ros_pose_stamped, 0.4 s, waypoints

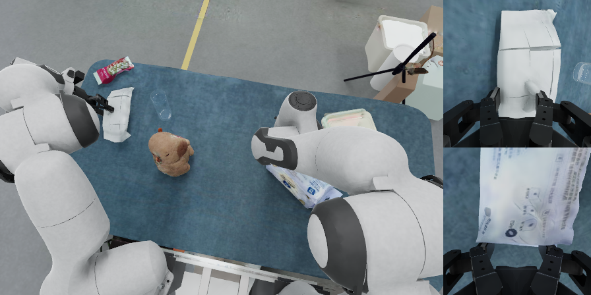R 490 -110 68, 0 -1 -100, -85 52 -1, 59. L 523 563 39, 12 -54 -83, 17 -81 56, 44. Camera 86 17 1009, 36 7 -93, 20 -98 0
right_pose: {position: {x: 0.4900, y: -0.1104, z: 0.0680}, orientation: {x: 0.489, y: -0.872, z: 0.004, w: 0.001}}
right_gripper: {position: 0.0594}
left_pose: {position: {x: 0.5228, y: 0.5634, z: 0.0389}, orientation: {x: 0.952, y: 0.099, z: 0.032, w: 0.289}}
left_gripper: {position: 0.0438}

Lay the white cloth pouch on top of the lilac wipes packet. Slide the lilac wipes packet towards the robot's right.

right_pose: {position: {x: 0.4746, y: -0.1620, z: 0.0688}, orientation: {x: 0.429, y: -0.904, z: 0.002, w: -0.001}}
right_gripper: {position: 0.0598}
left_pose: {position: {x: 0.5212, y: 0.5665, z: 0.0579}, orientation: {x: 0.953, y: 0.099, z: 0.031, w: 0.284}}
left_gripper: {position: 0.0042}
